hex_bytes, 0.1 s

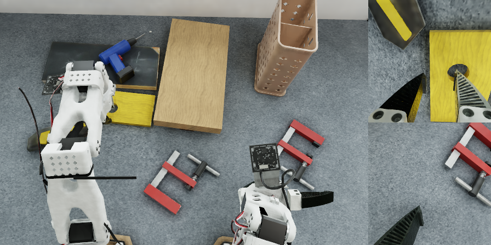R 172 502 120, 21 81 55, 96 -27 4, 110. L -126 532 266, 2 100 -1, 9 0 100, 27. Camera 560, 5 91 42, 100 -5 0

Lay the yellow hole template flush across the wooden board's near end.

8008008008008008000007FE8028398087FF800C0C
